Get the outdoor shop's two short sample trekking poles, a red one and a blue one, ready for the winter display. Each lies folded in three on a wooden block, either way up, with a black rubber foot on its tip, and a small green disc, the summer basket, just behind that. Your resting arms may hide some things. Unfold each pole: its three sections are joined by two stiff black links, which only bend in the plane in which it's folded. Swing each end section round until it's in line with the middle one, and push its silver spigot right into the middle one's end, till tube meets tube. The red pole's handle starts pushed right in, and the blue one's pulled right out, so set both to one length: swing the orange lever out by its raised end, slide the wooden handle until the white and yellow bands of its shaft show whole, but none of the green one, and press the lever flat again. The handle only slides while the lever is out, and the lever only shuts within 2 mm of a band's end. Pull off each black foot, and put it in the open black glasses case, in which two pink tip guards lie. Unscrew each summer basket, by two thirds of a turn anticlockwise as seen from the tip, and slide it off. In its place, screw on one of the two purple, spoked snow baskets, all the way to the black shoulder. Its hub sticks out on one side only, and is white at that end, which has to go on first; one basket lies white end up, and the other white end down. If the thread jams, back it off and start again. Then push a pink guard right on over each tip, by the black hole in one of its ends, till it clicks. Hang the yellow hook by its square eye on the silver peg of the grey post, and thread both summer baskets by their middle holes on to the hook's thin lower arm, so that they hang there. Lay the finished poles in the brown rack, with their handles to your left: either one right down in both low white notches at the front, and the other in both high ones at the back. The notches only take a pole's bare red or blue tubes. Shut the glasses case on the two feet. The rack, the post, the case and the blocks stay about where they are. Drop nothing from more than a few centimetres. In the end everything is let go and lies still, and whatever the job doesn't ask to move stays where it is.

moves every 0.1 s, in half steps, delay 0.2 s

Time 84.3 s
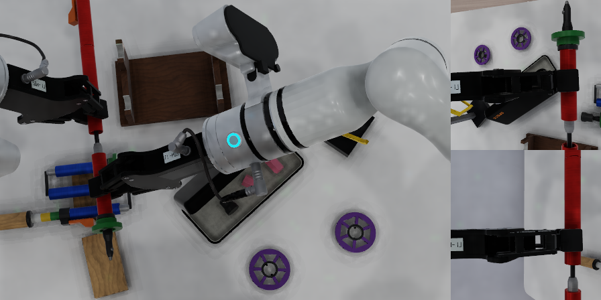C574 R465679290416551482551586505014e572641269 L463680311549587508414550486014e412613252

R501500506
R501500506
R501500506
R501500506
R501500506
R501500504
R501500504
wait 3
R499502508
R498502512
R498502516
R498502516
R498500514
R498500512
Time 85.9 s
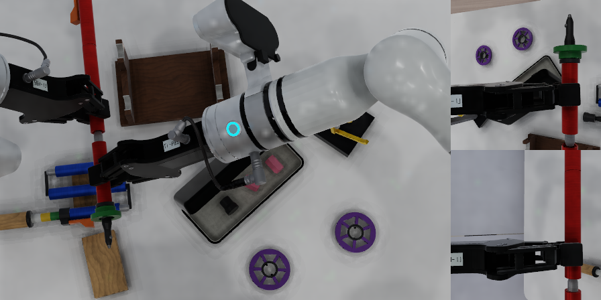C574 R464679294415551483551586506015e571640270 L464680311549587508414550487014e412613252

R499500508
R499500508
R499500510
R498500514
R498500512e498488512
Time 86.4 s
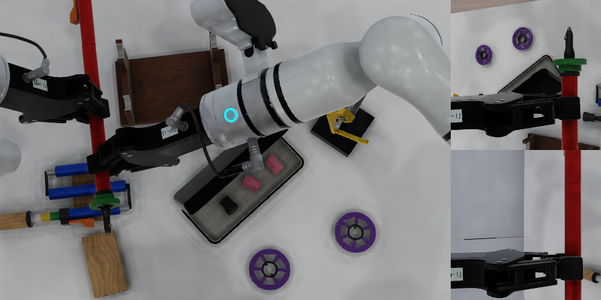C574 R464679296416551482551586506014e570638272 L464680312549587509414550486014e412613252

R499500508e503490508 L501502494
R501500508 L503500494
R501500508 L503500494
R501500508 L503500494
R501500508 L503500494
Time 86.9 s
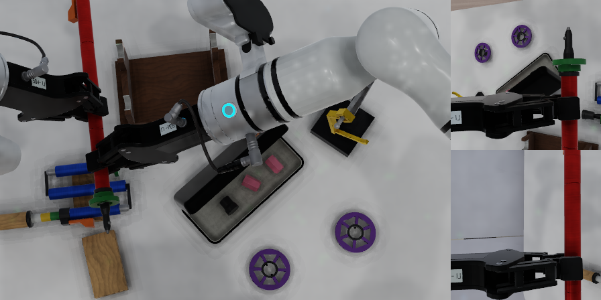C574 R464679297416551482551586506014e569637273 L463680312549587509414550486014e412613252

R501500508 L503500494
R501500508 L501500494
R501500508 L501500494
R501500508 L503500494
R501500508 L503500494
R501500508 L503500494
R501500508 L503500494
R499500504 L503500494
R498502498 L501500494
R498502498500500500514 L501500494
R500500500500500500510 L503500494
R500500500500500500508
R497496490 L497500510
R497496490 L497500508
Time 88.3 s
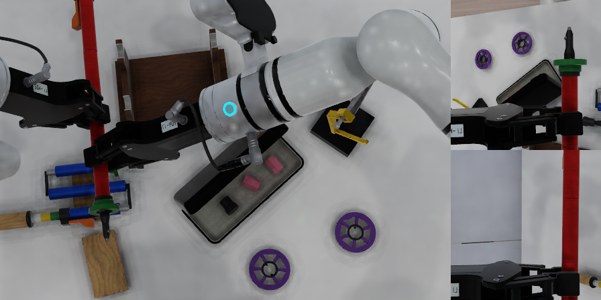C574 R464680298416552484551586506024e570637273 L464680310549587507414550487014e412613252

R497496490 L497500506
R523482495 L499500504
R548468502
R557468513
R543478511514492502520 L497502490
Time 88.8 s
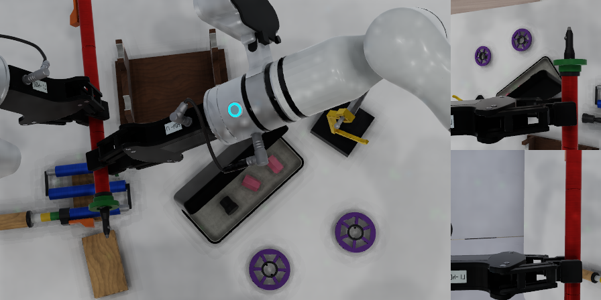C574 R466677297416551482551586506024e572637273 L464680311549587508414550486014e412613252

R531482510526484505520 L493504477
R525482509530482506513 L490504468
R525482507530482506500 L490502470
R525482507531482506500 L492502471
R527482507530482506500 L492502471
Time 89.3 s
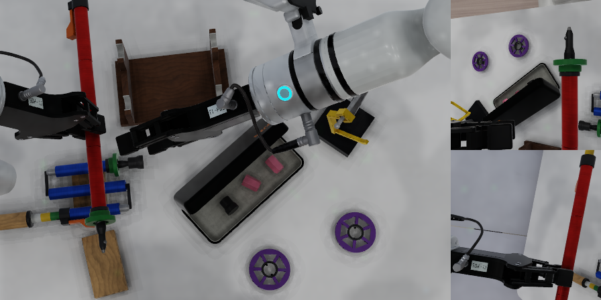C574 R476672300416551483546585527043e579634274 L463681306549587508414550487014e409615249

R527482507530482504500 L496502481478460495490
R527482509532482504500 L497500494457422492490
R527482509531482506500 L500498500451412492490
R527484507530482506500 L500500502449412491490
R525484507530482506500 L500500500449412491490
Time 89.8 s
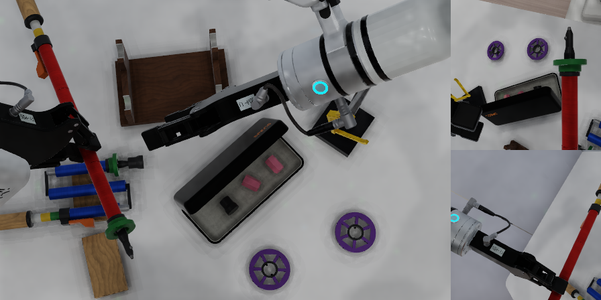C574 R482667303416552484535574557043e583632274 L461681302549587508429545446014e406616244

R525482507531482506500 L500500498449410491490
R527482507530482506500 L501500496449412491490
R527482507530482504500 L498502498448412493490e508510503
R527482509530482504500 L498502498470450496490e508512501
R525482509531482506500 L504502497494490499490
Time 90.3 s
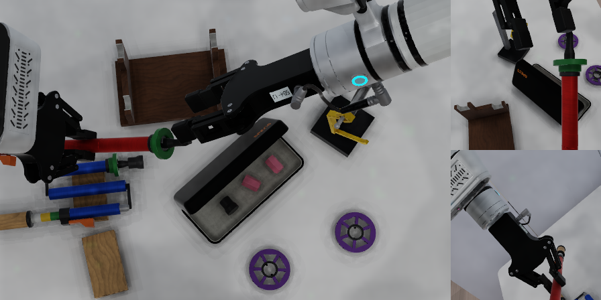C574 R489663305416552485520555581043e586630274 L461681302550586508503508400014e406616244

R525484509530482506500 L502502496
R527484507530482504500
R527482507530482506500
R525480507531482506500
R504498502516492502500
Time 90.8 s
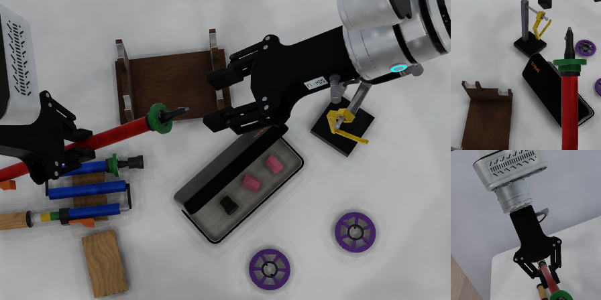C574 R495658308416553486500527596043e589628275 L461681302549587509517500401014e407617244

R484510496
R477516493
R480510496
R484508496
R486506496
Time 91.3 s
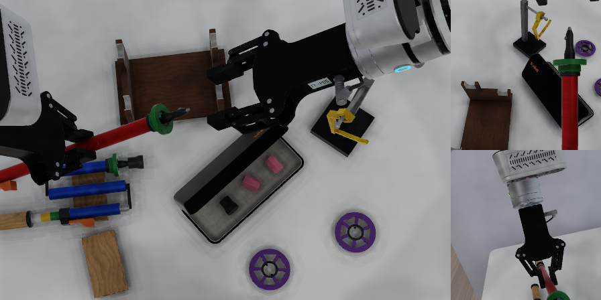C574 R494660308416553487497520598043e589628274 L461681302549587508517500401014e407618244

R486506496
R486506496
R486506496
R488504497
R492502499
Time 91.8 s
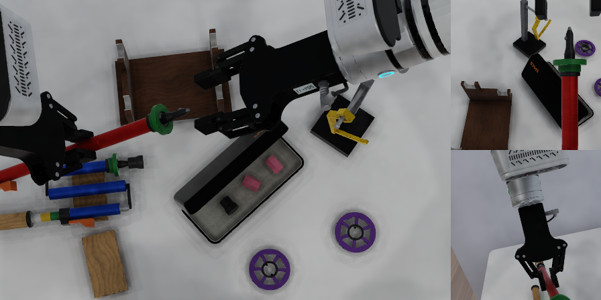C574 R491661307416553487497520598043e588629274 L461681302549587508517500401014e407618244

hold
hold
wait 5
R484510496
R472516495
R471518492
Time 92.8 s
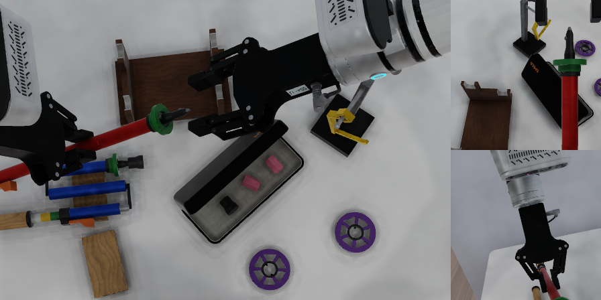C574 R490662307416553487497520598043e587630275 L461681302549587508517500401014e407618244

R476514495
R480512496
R484508498
R488506498
R488506497
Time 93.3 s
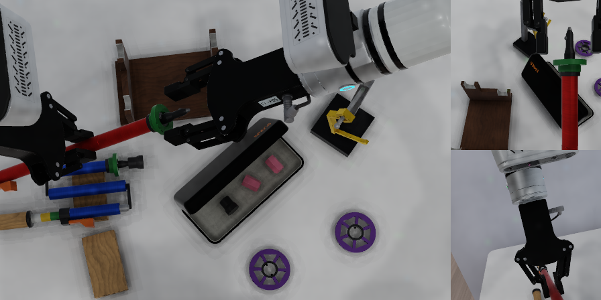C574 R484666306416553487497520598043e583632274 L461681302549587508517500401014e407618244

R488506497
R488506497
R490506499
R494504499500500502477
R498500500500500502477
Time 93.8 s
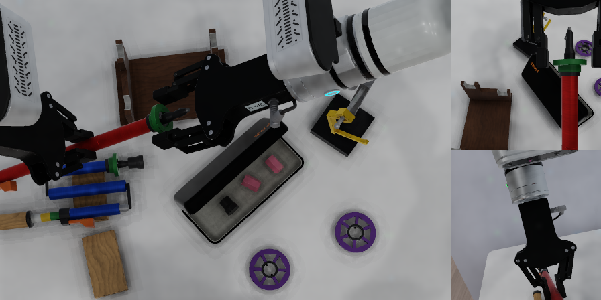C574 R481667305416553487497520598043e581633274 L461681302549587508517500401014e407618244

R500500500500500500484
R502498500500500500490
R502498500500500500490
R502498500500500500490
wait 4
R500500500539476507490
R502500500579452514490
R502500500589444515490
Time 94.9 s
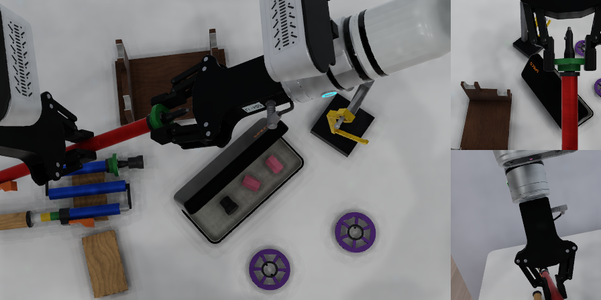C574 R481668305416553486492513599030e581633274 L461681302549587508516500401014e407618244

R502500500589444513490
R500500500589446513490
R500500500591444514490
R502500500591444516490
R502500500589444515490
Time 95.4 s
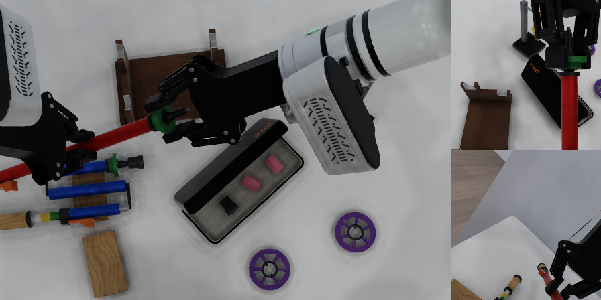C574 R481667305416552487451437560030e581634274 L462681302549587508516500401014e407618244

R502500500589446515490
R502500500589446513490
R502500500589444513490
R502500500591444514490
R500500500589444513490
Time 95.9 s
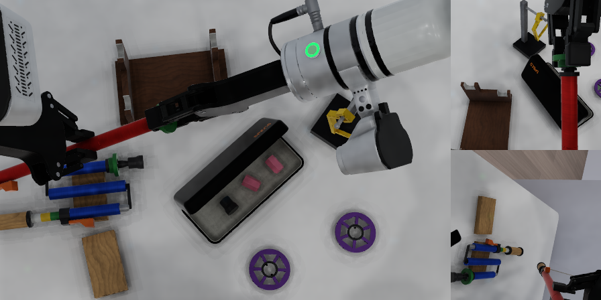C574 R482667305416552487458421455030e581634273 L462681302549587508516500401014e407618244

R500500500589444515490
R502500502591444516490
R502500500589444513490
R502500500589444513490
R502500500591444514490e490506499
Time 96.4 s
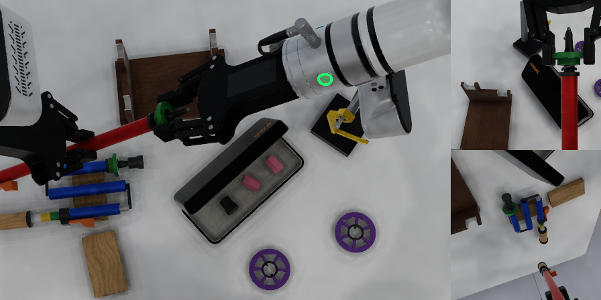C574 R482667305416552487502478402030e580634273 L462681302549587508516500401014e407618244

R502500500591444514490
R499502496589444513490 L504498501
R500502498589444513490 L504498501
R500500498589444513490
R502500498589444513490
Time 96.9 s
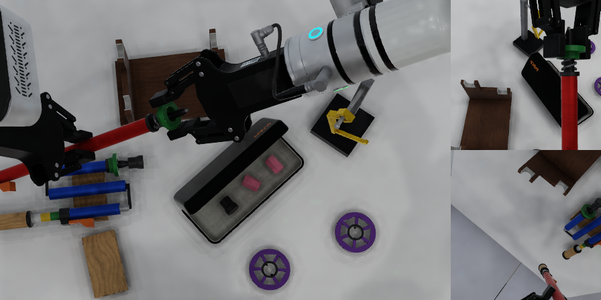C574 R482666306416552487549565442030e579635273 L461682302549587508517500401014e407618244

R502500500591442516490
R502500500591442516490
R500502500589446513490
R504498501552470507490
R508496501512494502490
